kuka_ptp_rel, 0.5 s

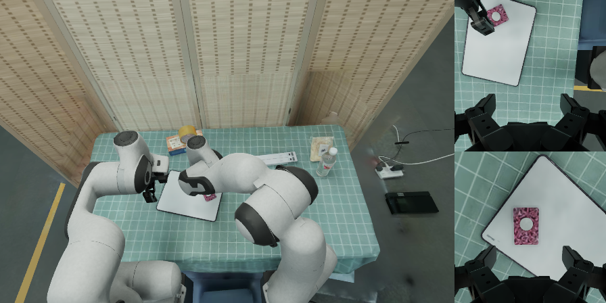R joints 41 15 -3 -128 3 143 145, 435 84 126, 0 1 -100, -43 90 1, 85. L joints 1 -40 0 -154 -1 112 45, 322 249 308, -4 -1 -100, -100 -1 4, 85. Camera -107 -43 1251, 53 1 -85, -2 -100 -3

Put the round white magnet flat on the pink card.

R: PTP_REL {A1 -0.09, A2 -0.08, A3 0.08, A4 -0.03, A5 -0.03, A6 -0.06, A7 0.02}
R: GRIP(85.0)
L: GRIP(85.0)
